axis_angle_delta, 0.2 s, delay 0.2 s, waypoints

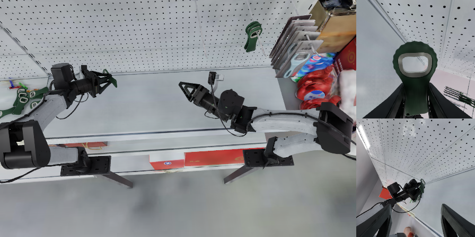R 220 -42 265, 65 76 -2, 34 -32 -88, 61. L 339 281 160, 55 -73 -42, 36 -25 90, 30. Camera -187 -3 928, 39 -1 -92, -4 -100 -1

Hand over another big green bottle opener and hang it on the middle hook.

right position: -1.3 3.6 -1.0; rotation: 0.40 0.70 0.59 12.1; gripper: 6.2
left position: -2.3 -6.9 5.0; rotation: -0.52 -0.61 -0.59 11.7; gripper: 0.0
